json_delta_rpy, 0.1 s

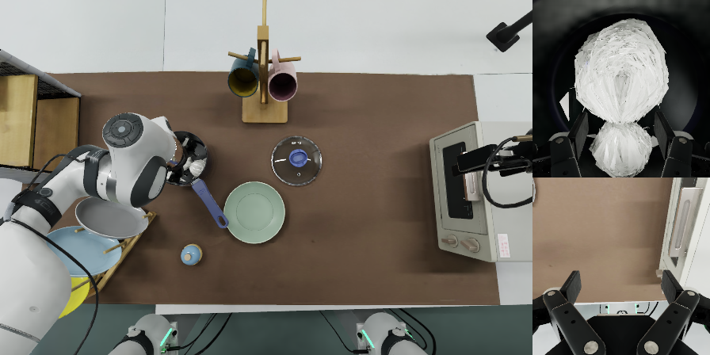R 519 -413 322, -13 -2 -99, -2 -100 2, 88. L 592 252 30, 0 0 -100, 91 -42 0, 66. Camera 458 -4 749, 12 0 -99, -1 -100 0

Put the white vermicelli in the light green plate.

{"left": {"position": {"x": 0.4, "y": 0.0, "z": -0.9}}}
